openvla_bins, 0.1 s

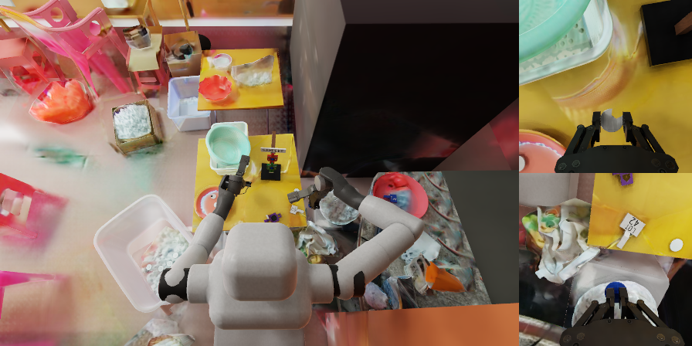R 243 148 1318, -7 44 89, -24 -88 41, 6. L -78 49 1468, 11 0 99, 97 22 -11, 27. Camera 1414, 0 -46 -89

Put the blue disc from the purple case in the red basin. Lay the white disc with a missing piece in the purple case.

149 125 123 131 136 131 5 126 127 128 128 127 129 75
